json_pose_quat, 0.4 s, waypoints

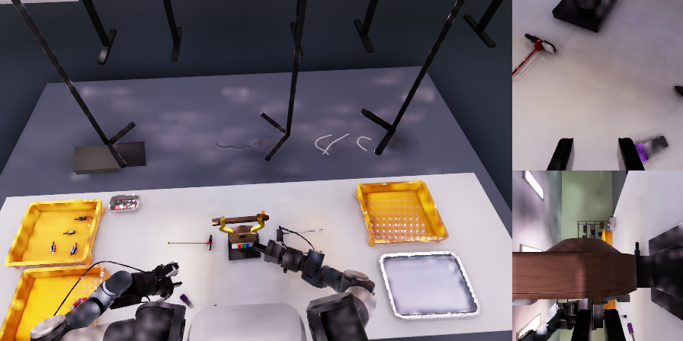R 362 -31 112, 40 92 0, 0 0 -100, 8. L 253 282 87, 29 -64 -72, -90 -43 2, 33. Camera -98 -22 1317, 57 -2 -82, -5 -100 -1
{"right": {"position": [0.362, -0.031, 0.112], "rotation": [0.693, -0.691, 0.144, -0.145], "gripper": 0.008}, "left": {"position": [0.253, 0.282, 0.087], "rotation": [0.209, 0.786, -0.491, 0.314], "gripper": 0.033}}

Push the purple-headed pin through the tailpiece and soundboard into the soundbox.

{"right": {"position": [0.361, -0.031, 0.112], "gripper": 0.000}, "left": {"position": [0.253, 0.304, 0.082], "rotation": [0.279, 0.638, -0.670, 0.260], "gripper": 0.034}}
